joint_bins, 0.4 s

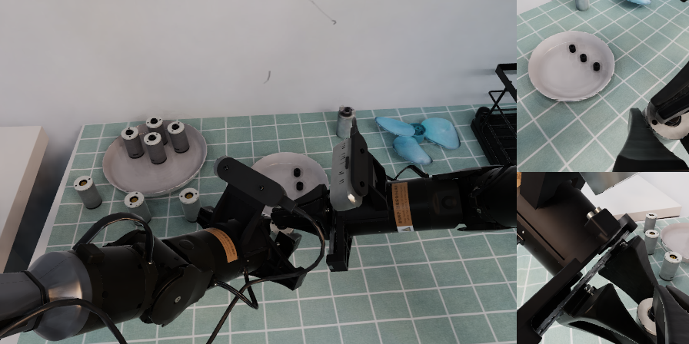R joints 25 112 -56 -75 -55 40, 333 23 139, 17 93 -32, 98 -19 -1, 0. L joints -38 94 -45 2 -8 -1, 327 26 110, 59 -51 -62, -65 -76 0, 30. Camera 18 36 566, 67 3 -74, -1 -100 -5

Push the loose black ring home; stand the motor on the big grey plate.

129 128 129 132 128 125 0 127 129 128 121 129 135 36
